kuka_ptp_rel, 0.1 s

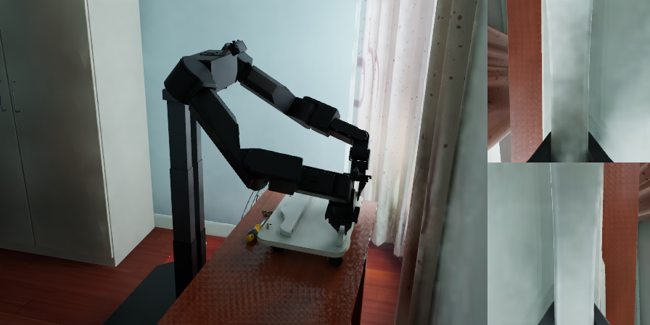R joints -50 19 51 -44 -13 67 33, 624 -145 102, 3 34 -94, 100 -3 2, 18. L joints 54 -18 -57 39 7 -69 -20, 634 137 104, 0 -37 -93, -100 3 -2, 18. Torso joints 40. Base. Camera 762 -1603 863, -29 89 -34, 95 31 0

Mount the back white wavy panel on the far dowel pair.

R: PTP_REL {A1 0.54, A2 0.08, A3 0.72, A4 0.94, A5 0.23, A6 0.17, A7 0.14}
R: GRIP(45.4)
L: PTP_REL {A1 -0.19, A2 -0.03, A3 0.00, A4 -0.49, A5 -0.21, A6 0.60, A7 -0.27}
L: GRIP(45.0)
